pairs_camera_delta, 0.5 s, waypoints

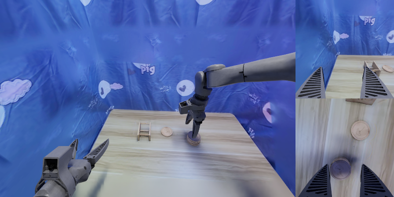R 257 186 719, 1 81 58, -9 -58 81, 95. L -232 180 496, 0 -26 96, 100 0 0, 119. Base. Camera 660, 0 -81 -58

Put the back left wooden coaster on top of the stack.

R: position x=-69 y=-14 z=+30 rotation rx=+0.2 ry=+0.1 rz=-0.1 grip=+2 | L: position x=+0 y=+0 z=+0 | base forward=+0 left=+0 turn_left=+0.0
